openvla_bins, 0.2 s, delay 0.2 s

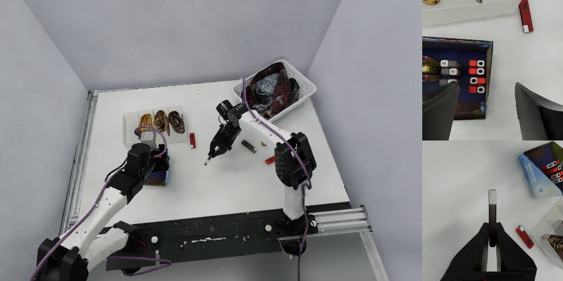R 7 50 967, -40 53 75, -82 -58 -3, 10. L -203 67 936, 16 -42 89, 98 -5 -20, 66. Camera 987, -2 -48 -87

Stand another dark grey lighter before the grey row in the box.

122 123 122 103 134 158 0 152 124 113 130 161 94 183
